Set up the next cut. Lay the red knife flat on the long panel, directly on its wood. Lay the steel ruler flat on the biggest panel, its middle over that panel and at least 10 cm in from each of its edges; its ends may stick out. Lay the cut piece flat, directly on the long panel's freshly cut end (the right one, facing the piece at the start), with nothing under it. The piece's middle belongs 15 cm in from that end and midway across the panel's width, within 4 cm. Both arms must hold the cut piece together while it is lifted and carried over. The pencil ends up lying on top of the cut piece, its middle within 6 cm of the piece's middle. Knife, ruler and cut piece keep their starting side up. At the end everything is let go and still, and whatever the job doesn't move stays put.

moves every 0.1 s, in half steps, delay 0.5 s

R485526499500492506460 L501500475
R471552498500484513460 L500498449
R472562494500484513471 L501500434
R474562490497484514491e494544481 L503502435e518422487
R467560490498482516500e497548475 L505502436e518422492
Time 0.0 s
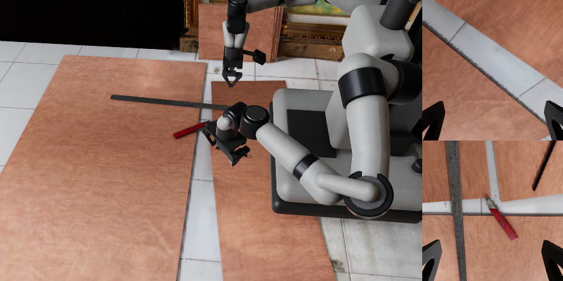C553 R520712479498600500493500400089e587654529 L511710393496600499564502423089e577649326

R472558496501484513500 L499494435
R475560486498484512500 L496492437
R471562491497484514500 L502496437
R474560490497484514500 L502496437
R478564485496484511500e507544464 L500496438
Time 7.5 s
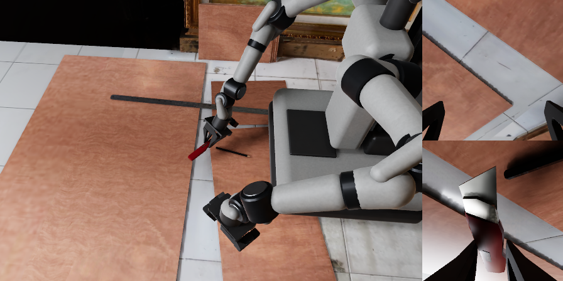C553 R499767444459587475567510426025e557657494 L512710332495600500564503423089e588616324

R527496429500484500490
R520494441500488500490
R521496444500490500490
R524500443502488501490
R531500430500484500490
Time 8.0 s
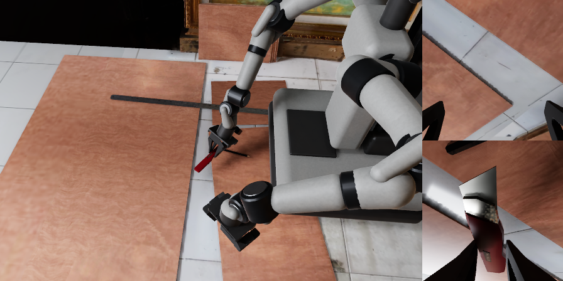C553 R504767432461588471573511433025e555657490 L512710332495600500564503423089e588616324

R521498444499488502490
R519498449500490500490e492496465
R522500446502488501490e492498459
R522496429499486502490
R511490442499490502490
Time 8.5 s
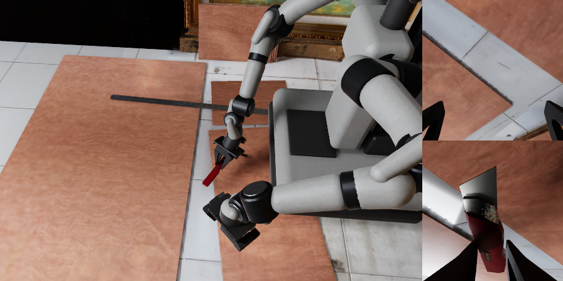C553 R511767415465587466581510443025e553658483 L512710332495600500564503423089e588616324

R517496449500490500490
R520502448502488501490
R527502435502486501490
R523496445500490500490
R522496446498490499490e499498457
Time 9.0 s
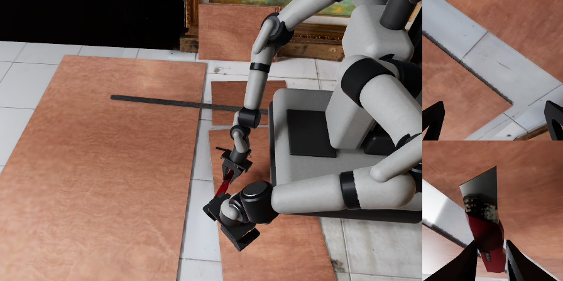C553 R517766400469587462587510452025e552660474 L512710332495600500564503423089e588616324

R520504446502488501490e503498448
R521500433500486500490
R519490439496490499490
R520512458498492499490
R510532478502494501490
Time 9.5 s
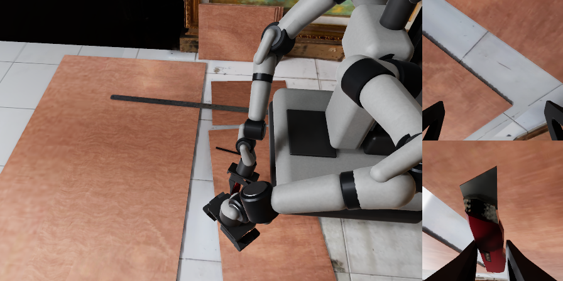C553 R523767389472587460591511460025e552662466 L512710332495600500564503423089e588616324

R510534480
R512522473501496498490e516510459
R511514470498494499490e515506461
R505508476
R502506484
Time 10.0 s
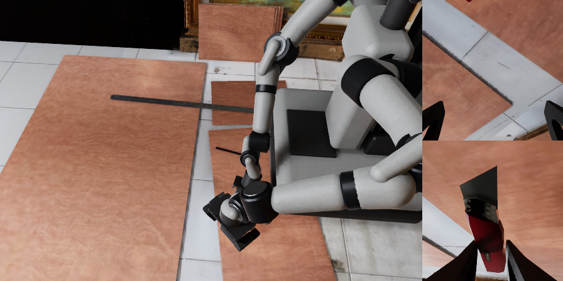C553 R527770378475587459594512468025e555664455 L512710332495600500564503423089e588616324

R503508493
R500510496
R499512497
R499508497
R500504496
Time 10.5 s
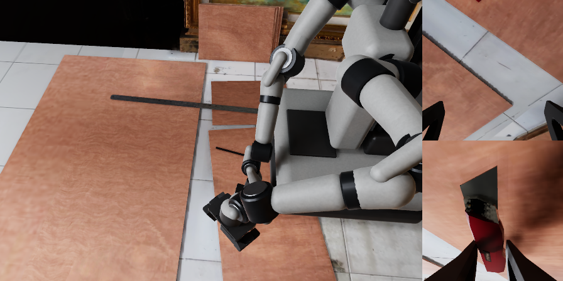C553 R529775374476588458595512471025e558667449 L512710332495600500564503423089e588616324

R497504497
R497502497500498500514
R498500499500498500514
R499500502500500500511
hold
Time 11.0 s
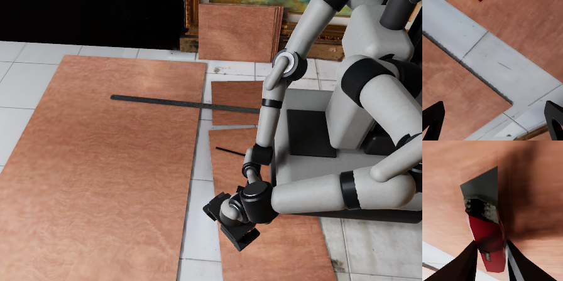C553 R529778373476588458595511471025e560670447 L512710332495600500564503423089e588616324

hold
hold
hold
hold
hold
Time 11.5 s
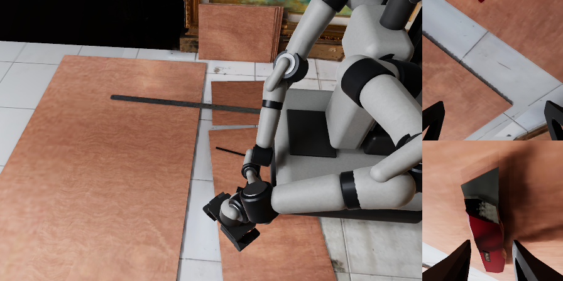C553 R529778373477587457595511471037e560669447 L512710332495600500564503423089e588616324

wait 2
R501488503
R502474505
R497446525504516495519
R489426545505532491519
R481446568507530494511
R478482588507526494500
R482502598507526494500
R489502564503518497500
R489496551501516496500
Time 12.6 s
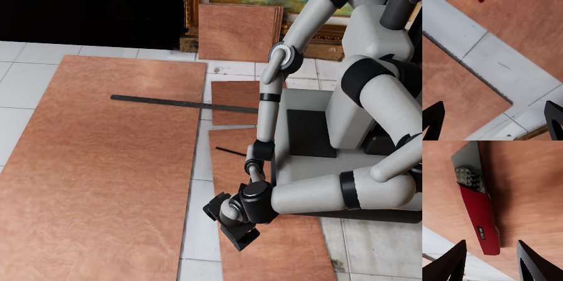C553 R532767374477588459592507462054e556664454 L512710332495600500564503423089e588616324

R491494559502518494500
R488498577502522494500
R485502563503518497500
R488500560503516497500
R492496561502520494500
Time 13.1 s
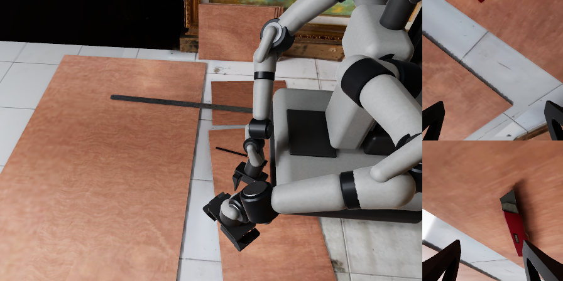C553 R529765390474590466585505448055e551658467 L512710332495600500564503423089e588616324

R491498576502524494500
R487502562503516497500
R491500559501516496500
R494498562500520494500e514494548
R492500578503522493500e517494556
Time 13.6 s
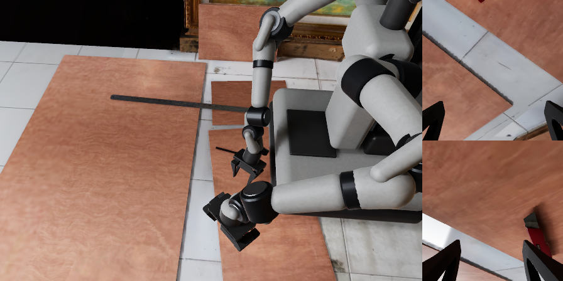C553 R529764405474592471576501435055e551654478 L512710332495600500564503423089e588616324

R491504563504516495500
R499504559504516495500
R498498563502518494500
R493498576502522494500
R488498560503518497500
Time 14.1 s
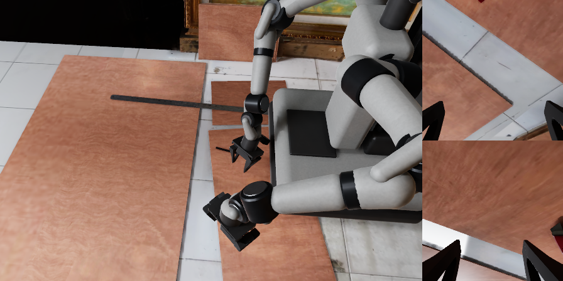C553 R526764422473593476565499424055e554651489 L512710332495600500564503423089e588616324

R490498554501516496500
R494496555500518494500
R491496576500522494500
R492498561501516496500
R492498555501516496500
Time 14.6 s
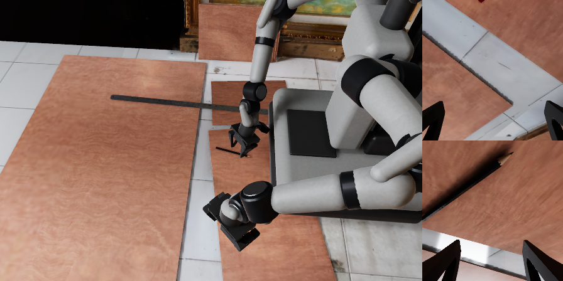C553 R526765436475595483554499416055e557649497 L512710332495600500564503423089e588616324

R493496557500520494500
R489496575502524494500
R491498559501516496500
R494498555501514496500e519498524
R492498566502520494500e522496527
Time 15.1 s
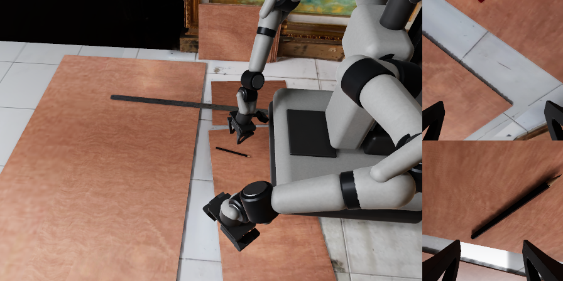C553 R525764451477596488542499409055e560646504 L512710332495600500564503423089e588616324

R496502584503524493500
R506506558500516494500
R500502558502516494500
R495500564502518494500
R493500581503522493500
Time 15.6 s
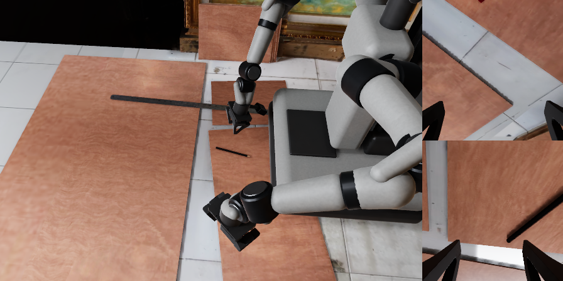C553 R522763466478597492526498403055e564644509 L512710332495600500564503423089e588616324

R498502563502516494500
R498502557501516496500
R498502561500518494500
R497502571503520493500
R498502563504516495500
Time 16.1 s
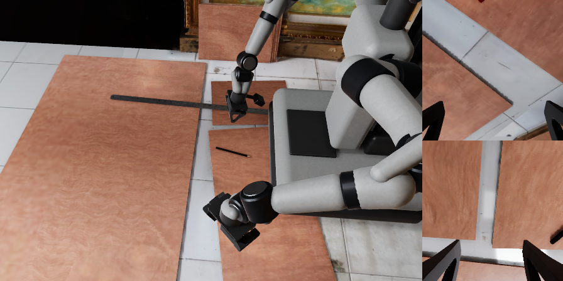C553 R522763480482598496513498401055e567642513 L512710332495600500564503423089e588616324

R500512539500512496500
R501522526498510495500
R502524524500508496500
R500520511
R499516504499504497500
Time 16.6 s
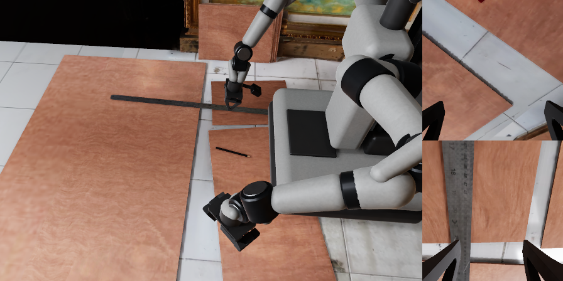C553 R521763497486599501497501400055e569642515 L512710332495600500564503423089e588616324

R497512507
R499512508
R498512506500504500500
R500512506
R498510506499504497500
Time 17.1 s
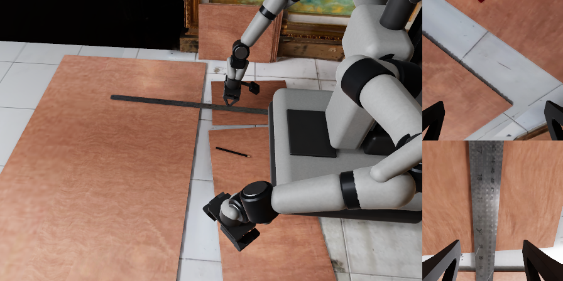C553 R521767503488599501491500400055e569644515 L512710332495600500564503423089e588616324

R497506503
R499502497
R500502494
R500502496
R500502496
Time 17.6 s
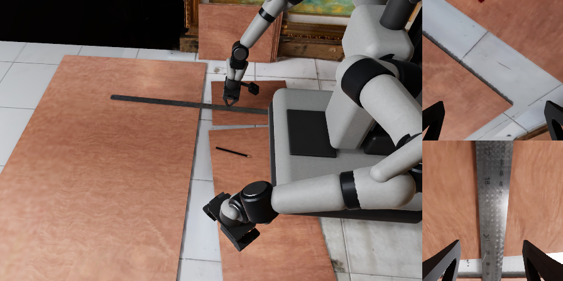C553 R521769505489599502488501401055e568646514 L512710332495600500564503423089e588616324

hold
hold
hold
hold
hold
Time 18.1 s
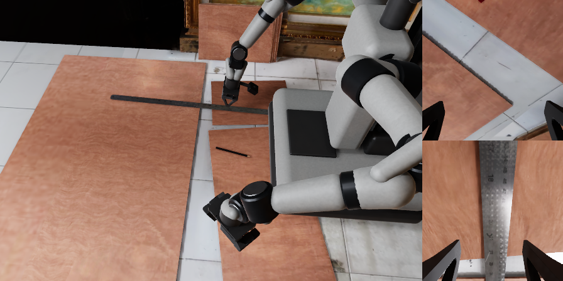C553 R520770505489599502488501401055e568647514 L512710332495600500564503423089e588616324

R499516497
R499528497
R500534494
R500520494
R497514497
R496514500
R497514501
R501514498
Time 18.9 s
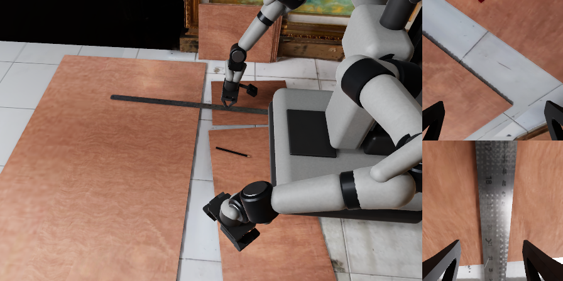C553 R520774505490599502487500401055e567650512 L512710332495600500564503423089e588616324

R499514497
R496510499
R499510497
R496508499
R497506501502500501463
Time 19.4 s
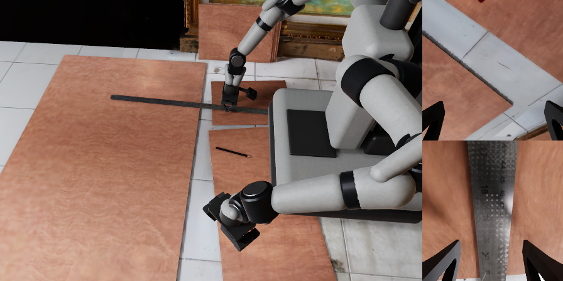C553 R520777504490599502487500401055e566654510 L512710332495600500564503423089e588616324

R497502501502500501463
R499500502500498500476
R499500502499498502489
R499500504502500501489
R500500500502500501489
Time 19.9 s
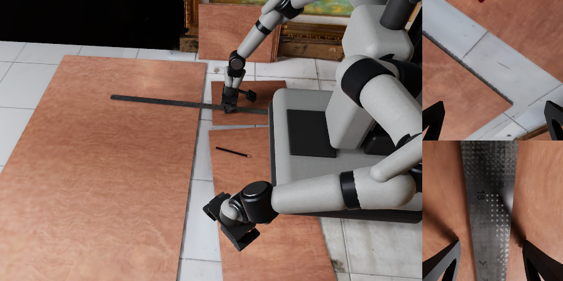C553 R519780504490599502487500401048e566656509 L512710332495600500564503423089e588616324

hold
hold
hold
hold
R498498499
